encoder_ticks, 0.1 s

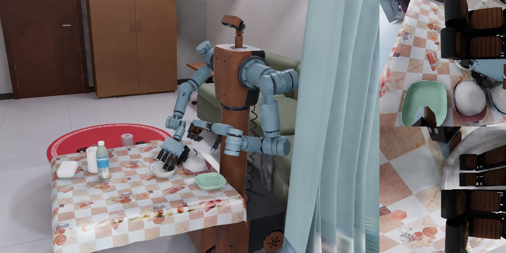R joints 145 -107 -49 26 -82 -33 -22, 404 65 23, 20 -31 -93, -82 -57 1, 12, tips -71 -81 100, -70 -101 105, -48 -113 105, -14 -81 60, 5 -92 53. L joints -81 -84 -121 114 -95 -107 -82, 287 227 200, 30 16 -94, 50 -87 1, 132, tips -81 51 120, -112 199 97, -86 211 93, -12 82 61, 8 92 54. Camera 905 1736 894, -32 -88 -34, -94 34 0
3696,832,1491,2342,1120,1677,1801,12,-71,-81,100,-70,-101,105,-48,-113,105,-14,-81,60,5,-92,53,1123,1093,676,3349,969,828,1117,132,-81,51,120,-112,199,97,-86,211,93,-12,82,61,8,92,54

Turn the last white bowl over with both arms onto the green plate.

3693,822,1476,2317,1116,1676,1822,0,-71,-82,99,-69,-98,103,-41,-94,89,-14,-81,60,5,-92,53,1123,1093,676,3349,969,828,1117,133,-81,52,119,-112,199,97,-86,211,93,-12,82,61,8,92,54
